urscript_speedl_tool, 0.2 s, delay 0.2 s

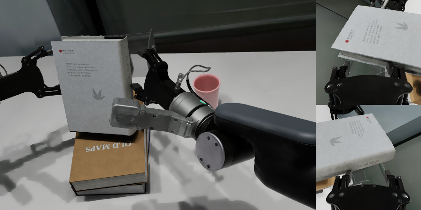R -102 443 527, -57 3 82, 36 -89 29, 67. L -285 445 570, 91 4 42, 16 89 -43, 67. Camera 675, -11 71 69, 99 15 0

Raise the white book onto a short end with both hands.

speedl(in_tool([0.012, -0.005, -0.015, -0.41, 0.11, -0.50]), a=5) # right
rq_move(1) # right
speedl(in_tool([0.000, 0.009, -0.005, 0.34, 0.26, 0.46]), a=5) # left
rq_move(0) # left
